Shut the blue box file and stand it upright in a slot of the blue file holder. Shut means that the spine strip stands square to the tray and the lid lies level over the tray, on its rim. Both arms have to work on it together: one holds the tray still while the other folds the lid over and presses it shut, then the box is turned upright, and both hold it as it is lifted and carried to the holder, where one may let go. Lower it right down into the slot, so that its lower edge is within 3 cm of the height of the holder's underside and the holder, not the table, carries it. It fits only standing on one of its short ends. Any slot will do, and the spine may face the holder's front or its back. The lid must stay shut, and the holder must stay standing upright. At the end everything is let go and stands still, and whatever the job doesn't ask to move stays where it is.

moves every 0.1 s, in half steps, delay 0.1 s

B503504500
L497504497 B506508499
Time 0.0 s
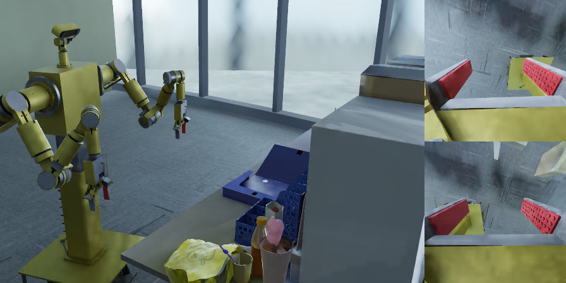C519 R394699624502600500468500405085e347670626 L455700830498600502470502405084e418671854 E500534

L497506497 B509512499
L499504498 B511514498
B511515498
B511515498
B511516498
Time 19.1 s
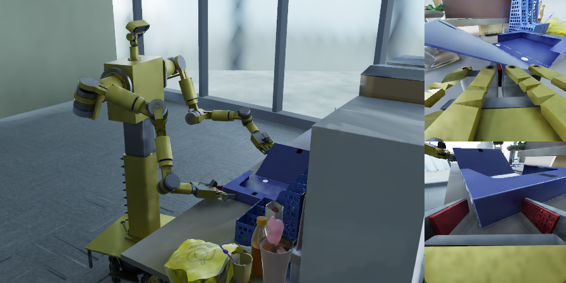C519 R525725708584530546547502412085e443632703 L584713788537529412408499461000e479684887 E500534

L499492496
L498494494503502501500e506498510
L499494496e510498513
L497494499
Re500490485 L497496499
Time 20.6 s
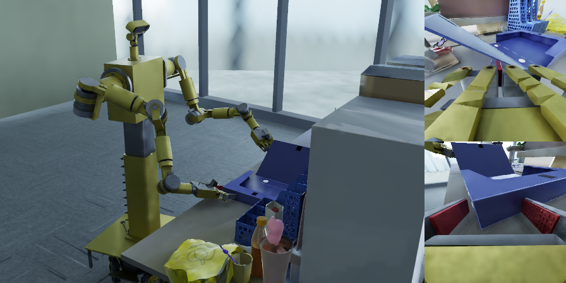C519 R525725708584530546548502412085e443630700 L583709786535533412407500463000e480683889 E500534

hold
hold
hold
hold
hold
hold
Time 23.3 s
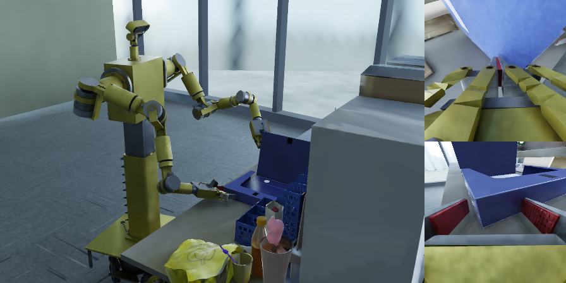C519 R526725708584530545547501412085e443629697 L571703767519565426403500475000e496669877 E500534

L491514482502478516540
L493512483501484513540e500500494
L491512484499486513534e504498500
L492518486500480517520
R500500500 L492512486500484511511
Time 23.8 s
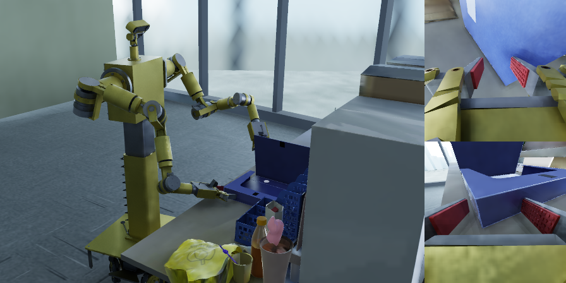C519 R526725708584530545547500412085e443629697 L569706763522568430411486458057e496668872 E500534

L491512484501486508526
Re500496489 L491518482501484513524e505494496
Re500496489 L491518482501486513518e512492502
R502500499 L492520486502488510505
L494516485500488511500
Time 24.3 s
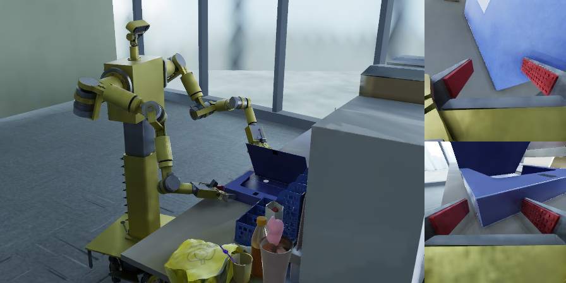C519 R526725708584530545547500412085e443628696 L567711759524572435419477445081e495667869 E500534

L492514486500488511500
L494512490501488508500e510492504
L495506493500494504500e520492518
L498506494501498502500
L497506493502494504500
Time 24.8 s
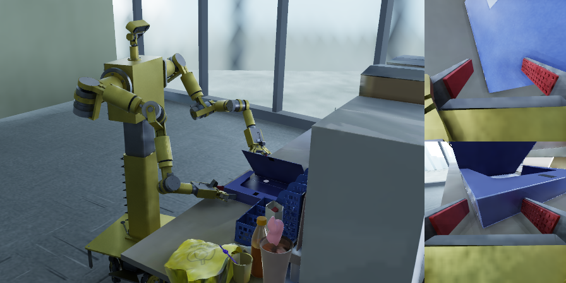C519 R526725708584530544546501411085e443628696 L565714755524573436426471439081e496666868 E500534

L494504490500492506500
L495504489500494504500e515488505
L496504491500494504500e519488510
L498506496
L498504494501498502500
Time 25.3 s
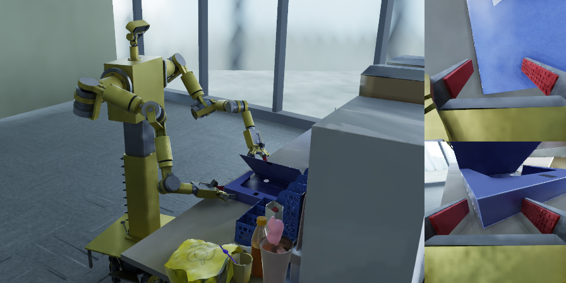C519 R526725708584530544546500411085e443628696 L564714752525574438431468435081e498664867 E500534

L496504495502496504500
L495502493e513490506
L497502493499496503500e517488510
L499504498
L499504498501498502500
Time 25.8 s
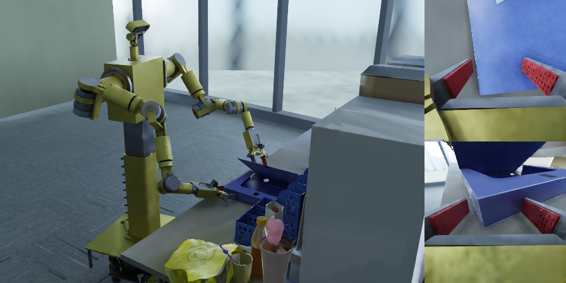C519 R526725708584530544546500411085e443628696 L563715750525575438434466433081e499662867 E500534

L498504496
L498502494501498502500
L497502497e513488506
L498502496501498502500e517486510
L499502498501496502500
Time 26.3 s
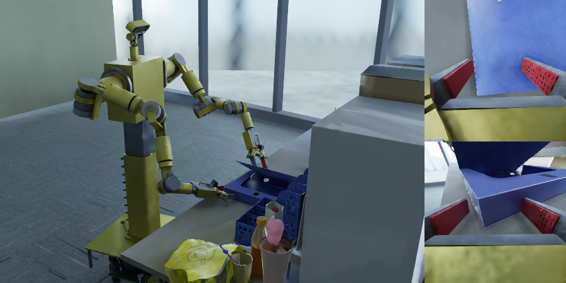C519 R526725708584530544546500411085e443628696 L562716749525576439436465431081e500660867 E500534

L498502496
L498502494501498502500
L498502494
L498502496499498503500e511490506
L497502499e515488509
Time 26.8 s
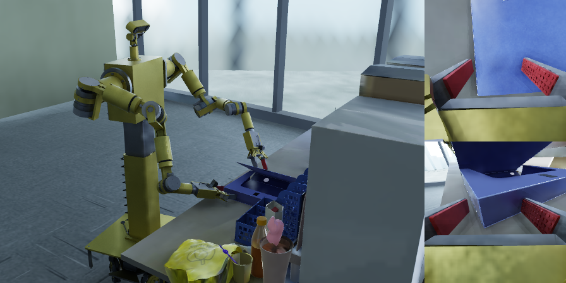C519 R526725708584530544546500411085e443628696 L562716748524576440439463429082e501659867 E500534

hold
hold
hold
hold
R504500498 L504504505493496505500
R507500497 L510508509489492509500
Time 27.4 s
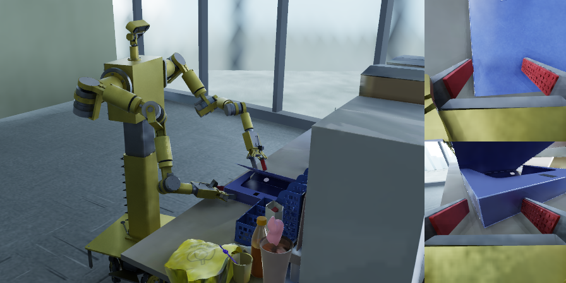C519 R526725708584530544547500411085e442628695 L562716748524575439440462430082e502659868 E500534

R507500497502498499500 L511512511487492512500
R506500498 L509512511487494512500
L507514508481492516500
L504516500475492523500
L495510493483496516500
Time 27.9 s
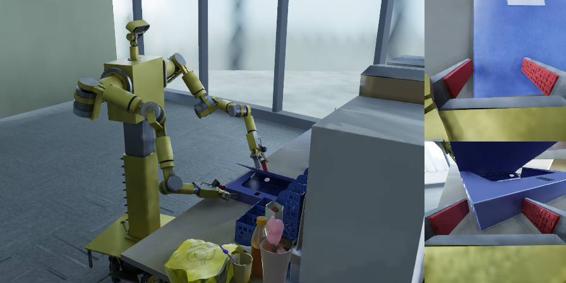C519 R528724707584529545547500412085e442629695 L564719749518567428452441434082e502662873 E500534

L489498483492498507500
L490498485
L488494486502502495500e506494498
L485492484510504487500e509490494
L482492483514506486500
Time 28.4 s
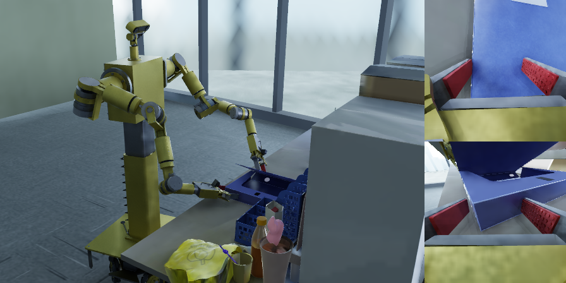C519 R528724707584529545547500412085e442629695 L563720748518567428453441434082e501663873 E500534

L482490481512506487500
L484492481512508487500
L482494483512508487500
L483494485512508487500
L484496487512510487500
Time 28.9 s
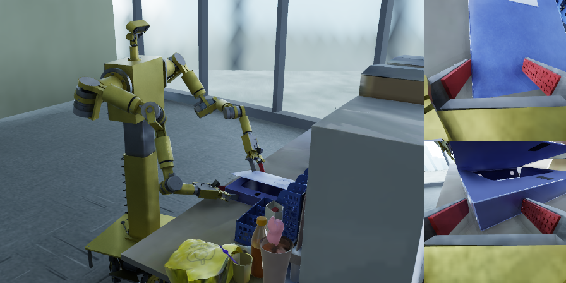C519 R528724706584529545547500412085e442629695 L559718744524573436441459431083e501659867 E500534

L483502485512510487500
L480506482514510486500
L477508481516512485500
L485504484510508492500
L490498487
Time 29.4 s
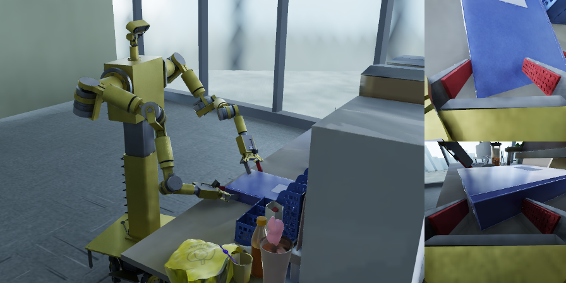C519 R528725706584529545547501412085e442629695 L554718740527577442431474433083e501656861 E500534

L491498489502500499500
L491500489
R492500507 L487500499e489514500
R483500516500502500500 L482500509499504498500e490524513
R480500519501504502500 L480500510
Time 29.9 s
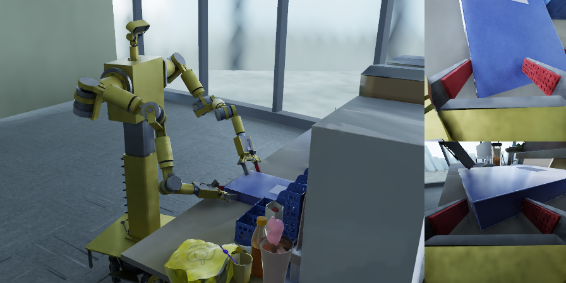C519 R527725707585529545547500412085e442629695 L552718739528577443430476433083e499656860 E500534

R479500517501504502500 L482502514500504500500
R481498516500504500500 L482500514
R481500516500504500500 L484500513501504502500
R480500519500504500500 L484502513
R487500512 L490502508e490516508
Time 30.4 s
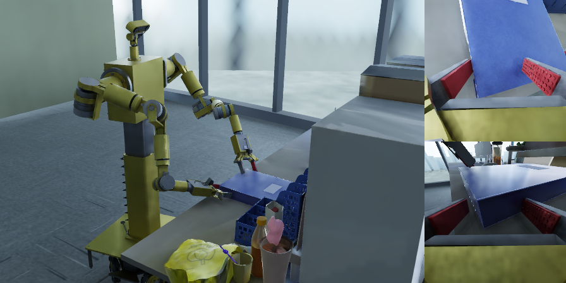C519 R520725713586530542543501410085e444626698 L547718743525578442427476436083e499661865 E500534

R489500511502504499500e500494494 L489502509500504500500e488518507
R482502514e501494493 L483500511
R478500515501504502500 L481500512498504501500
R478500515500504500500 L482500514
R480500519500504500500 L484502515500504500500
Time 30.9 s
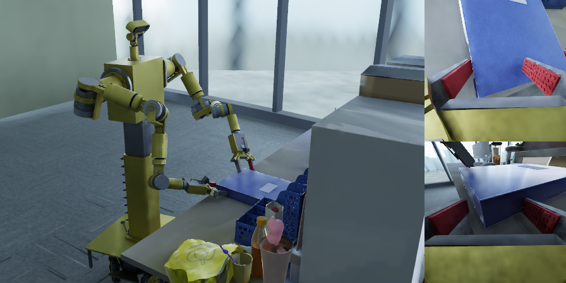C519 R516725716587530539541501409085e444625699 L544718745524577441426475438083e497665868 E500534

R479502517501504502500 L484502513
R479500517500504500500 L482502514500504500500
R489502509 L489502509e488514503
R489500511500502500500e499498487 L489502509e486516502
R482500514500504500500e498498486 L482500509500504500500
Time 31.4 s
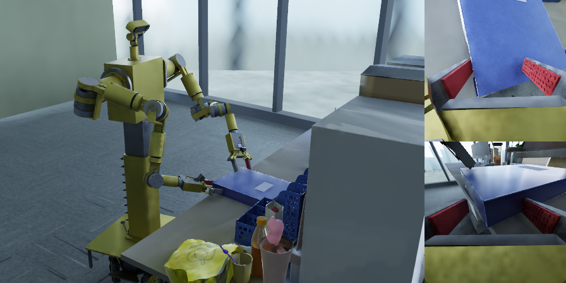C519 R511724721588529536538500407085e445625701 L540718749522577441424476440083e496668872 E500534

R480500515503506501500 L483500511
R479500517 L484500513500504500500
R479502517500504500500 L482502514
R479502517 L482502514500504500500e484518509
R477500518500504500500 L482502514500506500500e483518507
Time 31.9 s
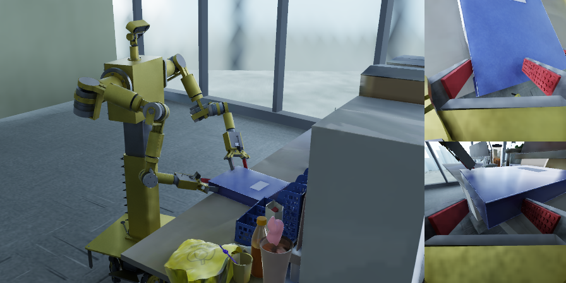C519 R506724725590529533535501406085e445625700 L535718752520577440421476443083e495670875 E500534

R487500510e497502488 L488502507
R485502500492500497500e497508482 L504492509
R478500489486498493500 L512484513
R476500488486498493500 L514482514
R479502491489498494500 L512486513
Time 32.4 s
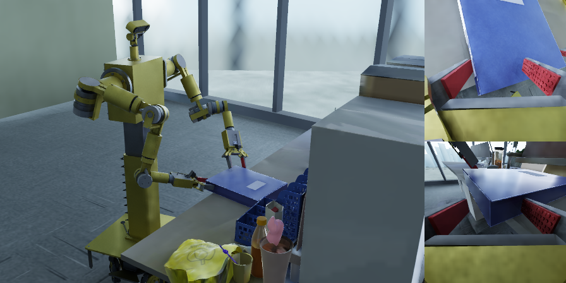C519 R501723727591527532535493406085e444627699 L533716754518577439420475445083e494672876 E500534

R487502499483496490500 L514490514
R491500504473496487500 L520492518
R493500505482498492500 L514496514e499502503
R493500505483496490500e497516497 L514496514e497504503
R493498505474494485500e494522496 L515494516
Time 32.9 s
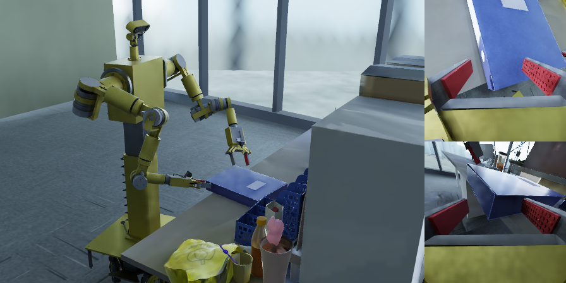C519 R498723726592524529536472411085e443631701 L538714759518577439420476445083e496671879 E500534

R494500502483498490500 L513496512
R493500503484496492500 L514496514
R493498503475494486500 L518494517
R494500502481496490500 L513494512
R497502503481498490500 L512496513
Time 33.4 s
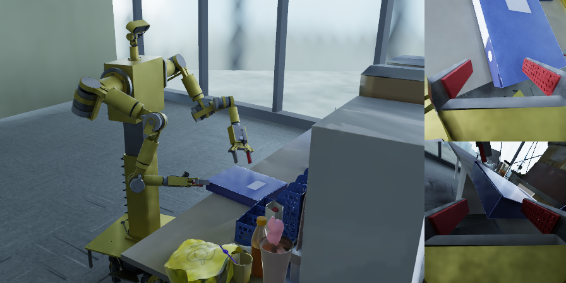C519 R496723727594519529535450421085e442637703 L541712762518577439420475445083e497671882 E500534

R501500502474496485500e494518496 L515496516
R501502502475494486500e493518492 L518494517
R503502497475496486500 L518494517
R502500499472496485500 L517494515
R501502502472494485500 L515494516
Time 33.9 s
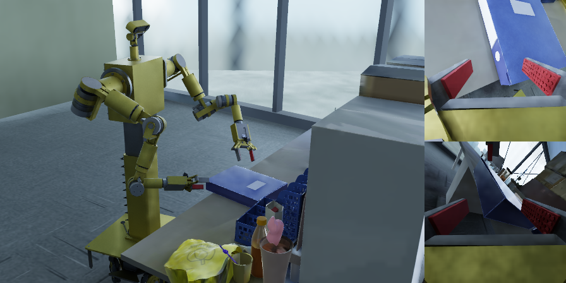C519 R497723727595513529529426439085e440641704 L546711766518577439420475445083e499670884 E500534

R501502502472494485500 L516494517
R501500502472494485500 L518494517
R501500502474494485500e493514492 L517494515
R503502501474494485500e491516489 L517494515
R503502497473496487500 L518494517
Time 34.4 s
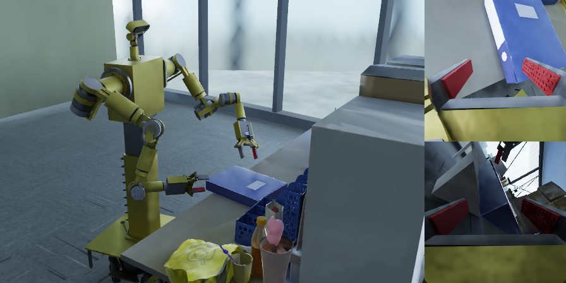C519 R498723728594506532519409463085e439646705 L550709771518577439420475445083e501668887 E500534

R501500502472496485500 L516496517
R506500504480496489500 L518494517
R510502504489496494500 L518494519
R510500504489498494500 L518494518
R508500503489498494500e499500487 L517494515e501500502
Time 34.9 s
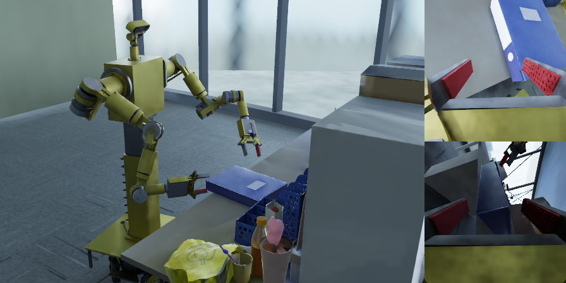C519 R499722728594503535511403479085e438648706 L554708775518577439420475446083e503667890 E500534

R508500503491498495500e498500484 L516494513e500500500
R509500501494500496500 L511496511
R507500501495500498500 L508498510
R506500500495500498500 L507496508
R505500502494498496500 L510496509
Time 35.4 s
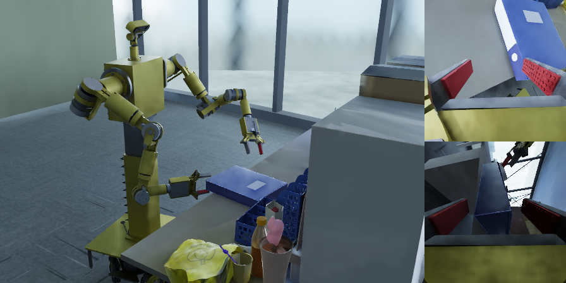C519 R501722730593502536507401487085e437648705 L557706778518577439420475446083e503666891 E500534

R505500502494498496500 L510498509
R504502500495500498500e499500487 L508498510
R504502500495500498500e500498485 L507498508
R504500499 L507498506
R504500500497498499500 L506498504
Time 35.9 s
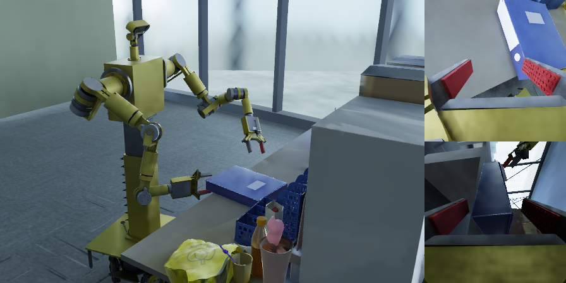C519 R503722730593501536504400492085e437648704 L560706780518577439420475446083e504665893 E500534

R503500501495498498500 L504498505
R503500501 L504498505
L504498505
R502500499497500499500 L504498505
R502500499 L503500503
